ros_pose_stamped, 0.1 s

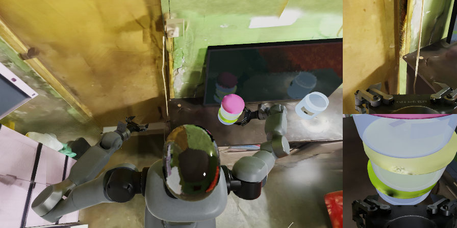R 524 -409 27, 26 67 -69, 94 -35 1, 102. L 432 227 210, 70 -41 -59, -50 -87 0, 102. Camera -121 40 1343, 46 1 -89, -2 -100 -2
right_pose: {position: {x: 0.5236, y: -0.4094, z: 0.0267}, orientation: {x: -0.755, y: -0.526, z: -0.323, w: 0.220}}
right_gripper: {position: 0.1018}
left_pose: {position: {x: 0.4316, y: 0.2273, z: 0.2104}, orientation: {x: 0.862, y: -0.230, z: 0.435, w: 0.119}}
left_gripper: {position: 0.1018}

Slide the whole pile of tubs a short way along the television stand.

right_pose: {position: {x: 0.5239, y: -0.3973, z: 0.0202}, orientation: {x: -0.751, y: -0.531, z: -0.323, w: 0.223}}
left_pose: {position: {x: 0.4387, y: 0.1650, z: 0.1932}, orientation: {x: 0.845, y: -0.299, z: 0.417, w: 0.149}}
